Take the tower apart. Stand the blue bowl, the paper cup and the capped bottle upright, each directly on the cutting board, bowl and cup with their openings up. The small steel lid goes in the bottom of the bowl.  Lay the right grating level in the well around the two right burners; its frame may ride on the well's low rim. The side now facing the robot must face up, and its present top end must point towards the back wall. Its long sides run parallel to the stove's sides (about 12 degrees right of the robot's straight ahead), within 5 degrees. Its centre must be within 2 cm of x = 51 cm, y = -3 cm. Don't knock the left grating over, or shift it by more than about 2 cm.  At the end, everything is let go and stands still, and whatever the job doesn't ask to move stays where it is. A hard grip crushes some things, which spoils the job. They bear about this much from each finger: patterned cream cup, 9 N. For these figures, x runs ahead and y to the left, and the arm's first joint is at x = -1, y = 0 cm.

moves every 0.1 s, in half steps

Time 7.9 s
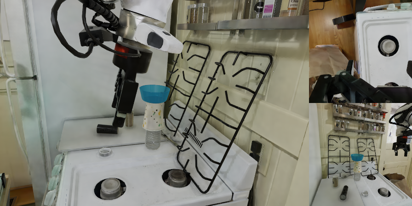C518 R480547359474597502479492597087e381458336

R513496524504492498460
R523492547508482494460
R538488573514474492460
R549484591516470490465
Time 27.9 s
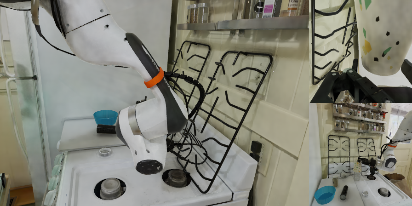C518 R503560447504480598400498504073e433478358

R490470502504486496500
R490472502504486496500
R494476502502490498500
R496484502502492500500
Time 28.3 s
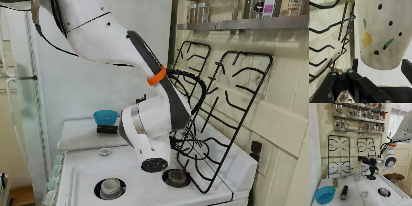C518 R503557447499479598400501499073e433478358

R496492502
R496498502
hold
R498502502
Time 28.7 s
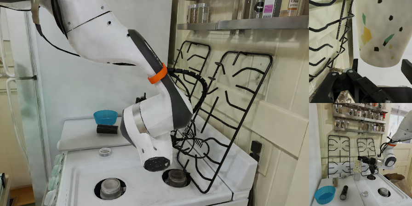C518 R502557447498478598400500497073e433478358

hold
hold
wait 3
R502506502
R504512504
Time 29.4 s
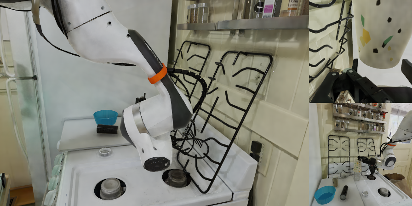C518 R502557448497479598400500497073e433479358

R506516504
R508520506
R508520506
R508520508
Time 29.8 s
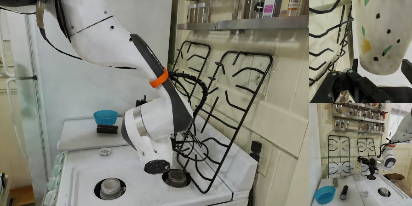C518 R502560448497479598400498497073e435480359

R508518508
R508516508
R506516506
R506516504e507512518
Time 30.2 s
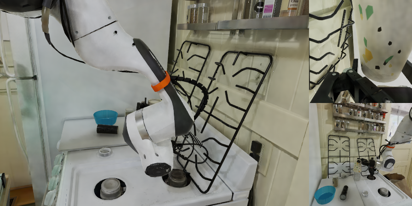C518 R503562449497479598400498497073e436482360

R504518504e507514518
R504520504502504496500
R506520506502504496500
R508518504502506496500
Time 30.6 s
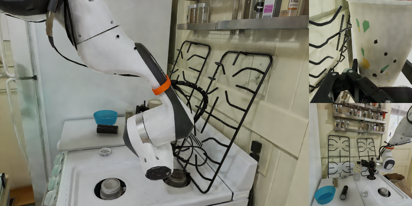C518 R502565449496480598400498495073e437483362

R510518502502506496500
R512516502504506496500
R510516502504506496500
R510518504504506496500
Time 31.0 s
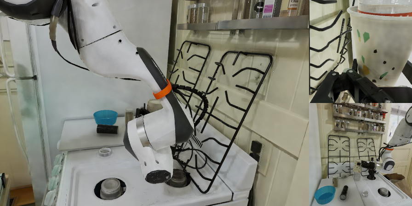C518 R502568449496480598400498495073e439485363

R510518504504506496500e509518520
R512518504504506496500e507518522
R510520504502506496500
R510518506502506496500
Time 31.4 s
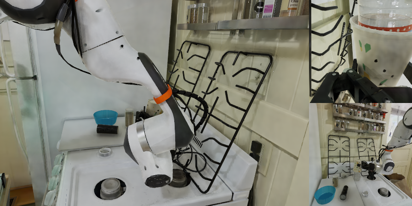C518 R502571449496480598400498495073e440487365

R510516504502506496500
R512516504504506496500
R512516502504506496500
R512516502504506496500
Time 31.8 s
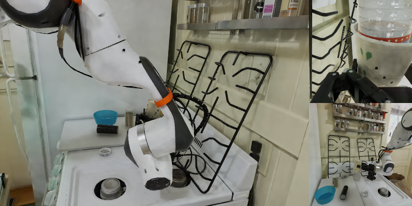C518 R502573449496480598400498495073e441489366

R512516502504506496500e505516522
R512516502504506496500e503516524
R510518504502506496500
R508522506500506496500
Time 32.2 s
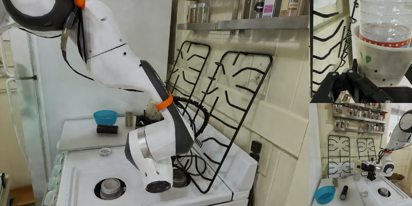C518 R502575449495478597400498495073e441491368

R508528504500506496500
R508532504500506496500
R508536502498508496500
R508540502498508496500e507524526
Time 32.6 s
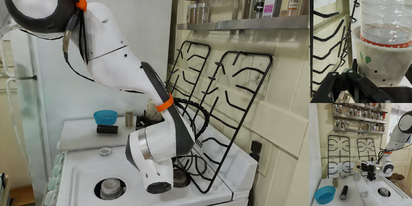C518 R503575449495477597400499495073e442492369

R508546502498508498500e505526530
R506550504496506498500
R506554504496506498500
R506558504494506498500
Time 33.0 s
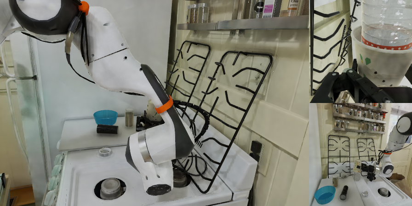C518 R503575449495475597400499495073e442493371

R506562502492506498500
R500500500500500500500
hold
hold
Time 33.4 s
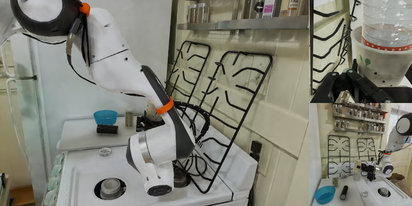C518 R503575449495475597400499494073e442493371

hold
R500490500
R500478500
R500448500
R500418500
R500380498
R496354496
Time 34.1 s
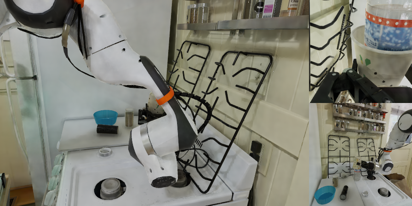C518 R504565449493473596400500493073e439489370

R492346494
R488348494494504500500
R484380492494506502500
R484412492494506502500
